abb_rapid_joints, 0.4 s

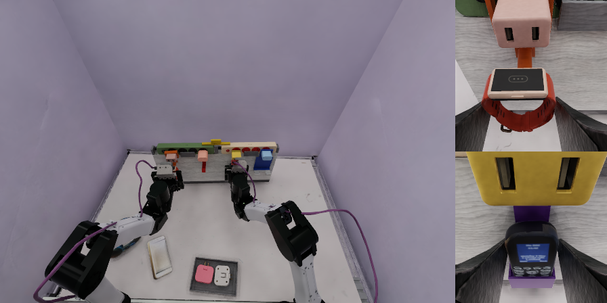R joints 32 123 71 52 28 -1, 544 -71 158, 100 6 0, 6 -100 0, 50. L joints -20 97 45 49 -24 -1, 473 208 184, 100 6 -6, 7 -100 1, 64. Camera -46 -24 880, 69 -1 -72, 1 -100 3
T_ROB_R: MoveAbsJ [31.6,123.1,70.6,52.4,27.5,-1.2], vmax, fine, tool0;
T_ROB_R: g_MoveTo 49.9;
T_ROB_L: MoveAbsJ [-19.9,97.4,44.8,48.8,-24.0,-0.7], vmax, fine, tool0;
T_ROB_L: g_MoveTo 63.8;

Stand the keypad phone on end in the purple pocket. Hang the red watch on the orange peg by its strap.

T_ROB_R: g_MoveTo 8.6;
T_ROB_L: MoveAbsJ [-19.0,100.6,48.0,49.1,-22.8,0.0], vmax, fine, tool0;
T_ROB_L: g_MoveTo 62.0;
